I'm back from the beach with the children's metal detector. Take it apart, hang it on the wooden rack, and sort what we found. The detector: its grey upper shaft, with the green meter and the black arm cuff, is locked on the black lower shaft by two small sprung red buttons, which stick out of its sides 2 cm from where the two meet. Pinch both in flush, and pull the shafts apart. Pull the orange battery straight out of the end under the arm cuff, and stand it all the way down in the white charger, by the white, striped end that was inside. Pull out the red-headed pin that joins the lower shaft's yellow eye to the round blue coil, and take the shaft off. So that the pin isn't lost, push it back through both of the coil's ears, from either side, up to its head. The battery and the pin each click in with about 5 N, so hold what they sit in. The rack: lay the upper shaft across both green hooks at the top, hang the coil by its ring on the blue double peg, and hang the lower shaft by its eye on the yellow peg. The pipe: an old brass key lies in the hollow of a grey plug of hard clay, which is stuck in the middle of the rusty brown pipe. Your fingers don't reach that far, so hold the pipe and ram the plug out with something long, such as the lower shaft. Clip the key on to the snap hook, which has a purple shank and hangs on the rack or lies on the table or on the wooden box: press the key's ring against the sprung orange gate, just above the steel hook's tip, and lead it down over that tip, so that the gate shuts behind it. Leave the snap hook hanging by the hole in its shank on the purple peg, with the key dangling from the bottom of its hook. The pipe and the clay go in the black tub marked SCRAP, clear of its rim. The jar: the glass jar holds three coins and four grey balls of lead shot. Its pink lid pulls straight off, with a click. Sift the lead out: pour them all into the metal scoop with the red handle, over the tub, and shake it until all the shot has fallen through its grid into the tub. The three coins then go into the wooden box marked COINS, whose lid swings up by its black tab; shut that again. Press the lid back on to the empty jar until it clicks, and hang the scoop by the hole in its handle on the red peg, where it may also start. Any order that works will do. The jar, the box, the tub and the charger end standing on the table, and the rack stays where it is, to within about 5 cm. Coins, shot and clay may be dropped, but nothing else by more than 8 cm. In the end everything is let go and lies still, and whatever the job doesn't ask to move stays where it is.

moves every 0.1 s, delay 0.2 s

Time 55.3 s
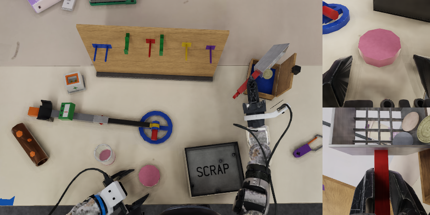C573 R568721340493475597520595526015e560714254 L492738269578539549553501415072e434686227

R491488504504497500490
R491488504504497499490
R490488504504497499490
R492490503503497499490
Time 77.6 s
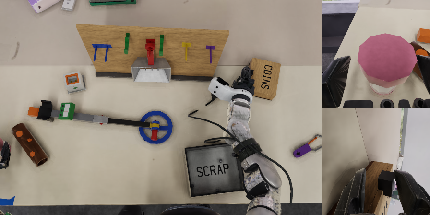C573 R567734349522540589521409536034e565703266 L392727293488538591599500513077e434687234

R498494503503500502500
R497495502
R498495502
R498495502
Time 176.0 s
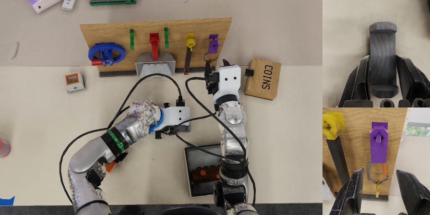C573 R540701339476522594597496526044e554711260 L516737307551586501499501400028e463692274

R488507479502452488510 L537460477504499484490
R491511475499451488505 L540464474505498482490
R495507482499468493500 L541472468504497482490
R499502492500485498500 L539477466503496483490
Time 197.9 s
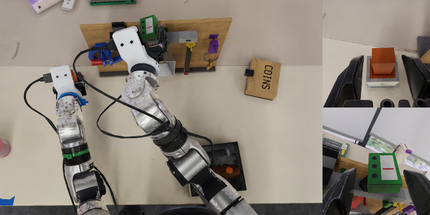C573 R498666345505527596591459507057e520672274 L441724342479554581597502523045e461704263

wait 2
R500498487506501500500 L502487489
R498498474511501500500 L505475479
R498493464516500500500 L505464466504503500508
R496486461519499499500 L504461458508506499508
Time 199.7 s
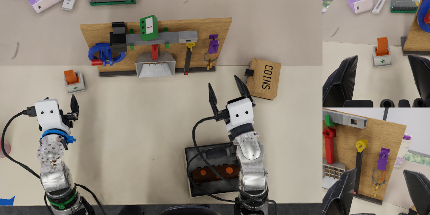C573 R547690321470506595595487530057e562716246 L442705319489541590599500512059e454709248

R539518488497500503500
R521505494 Le496498497
R505498498 Le496498497
R503500498
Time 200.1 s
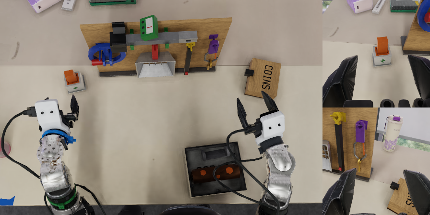C573 R559696318470509595595490530057e567716238 L442705319489542590599500512059e454709247

R502500498
R502500498
R502501498
hold
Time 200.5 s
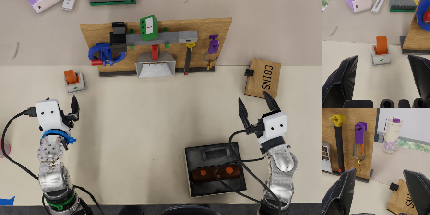C573 R559696317470508595595491531057e567716237 L442705319489542590599500512059e453709247

hold
hold
hold
hold
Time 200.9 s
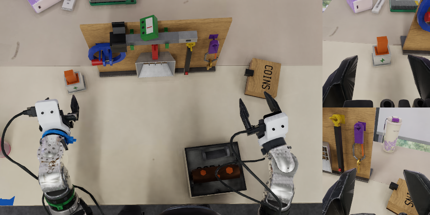C573 R560696317470508595595491530057e567716237 L442705319489542590599500512059e453709247

hold
hold
hold
hold
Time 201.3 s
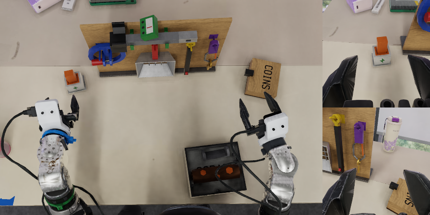C573 R560696317470508595595492530057e567716237 L442705319489541590599500512059e453709247

hold
hold
hold
hold
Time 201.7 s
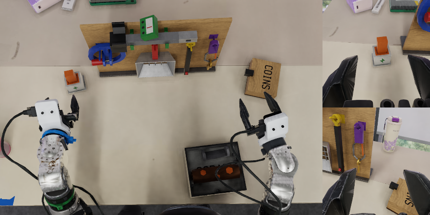C573 R560696317470508595595492530057e567716237 L442705319489541590599500512059e453709247

hold
hold
hold
hold
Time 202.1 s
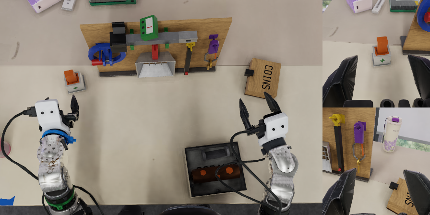C573 R560696317470508595595492530057e567716237 L442705319489541590599500512059e453709247

done
